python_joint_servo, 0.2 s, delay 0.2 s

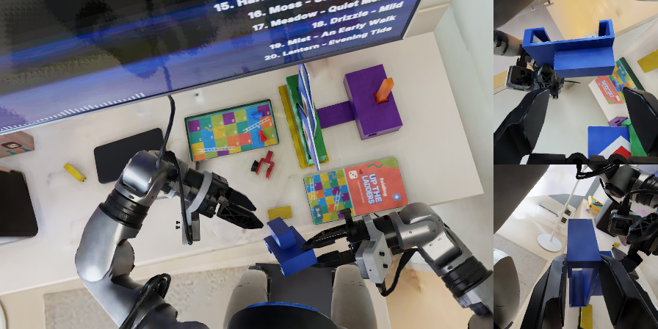R joints -25 -56 32 -16 40 -34 67, 146 -25 133, -31 95 -9, 82 32 48, 25. L joints -74 67 -51 6 103 -83 71, 206 69 123, -36 -83 -43, 44 26 -86, 67. Camera 156 -6 850, 18 12 -98, 3 -99 -12
right.servo_j([-0.429, -0.976, 0.554, -0.271, 0.696, -0.588, 1.173])
right.gripper.move(0.025)
left.servo_j([-1.288, 1.164, -0.883, 0.101, 1.801, -1.446, 1.241])
left.gripper.move(0.067)

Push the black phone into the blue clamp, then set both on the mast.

right.servo_j([-0.532, -0.995, 0.615, -0.390, 1.098, -0.174, 0.979])
right.gripper.move(0.000)
left.servo_j([-0.947, 1.412, -0.850, 0.196, 1.560, -0.833, 1.427])
left.gripper.move(0.066)
